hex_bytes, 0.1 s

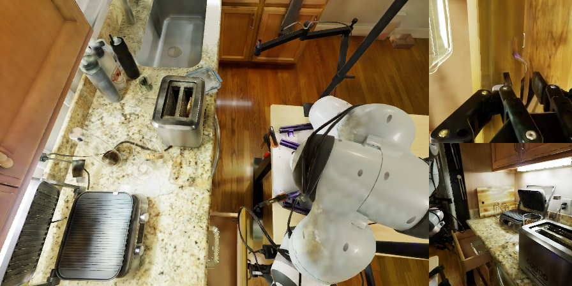R 157 948 -126, -45 89 10, 89 45 -3, 30. Camera 859, 0 91 40, 100 0 0

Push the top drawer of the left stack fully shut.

7FE7798788987D8813A7A
